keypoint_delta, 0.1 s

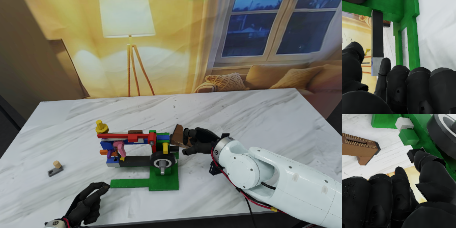R 40 523 378, -87 48 6, -10 -5 -99, 25, tips 15 -127 202, 26 -146 198, -1 -111 118, 8 -116 107, 22 -114 97. L -215 586 257, 73 -21 65, -23 82 53, 36, tips -18 133 200, -7 167 193, -10 125 107, -2 127 93, 8 125 80. Camera 704, -1 70 72, 100 2 0

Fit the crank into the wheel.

R519505468497492508492487500t500500500i500500500 L460490505504521498515518491t500500500i500500500l500500500
